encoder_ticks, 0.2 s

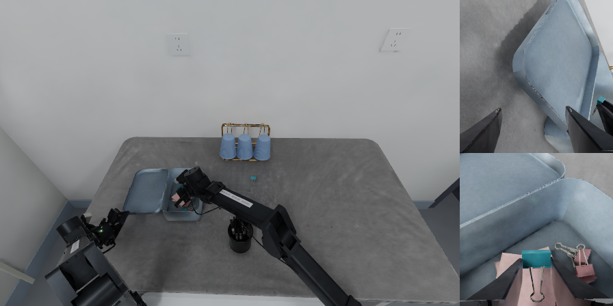R joints 51 152 138 -21 -1 -5, 439 247 77, 47 65 -60, 82 -57 4, 23. L joints 49 77 34 -10 49 -21, 290 432 92, 81 -20 -55, 39 -52 76, 53. Camera -121 15 854, 71 4 -71, 3 -100 -2
2626,3780,3620,1811,2033,1986,23,2606,2921,2434,1938,2608,1812,53

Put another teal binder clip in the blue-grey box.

2627,3790,3627,1825,2030,1982,36,2605,2919,2435,1939,2612,1817,54
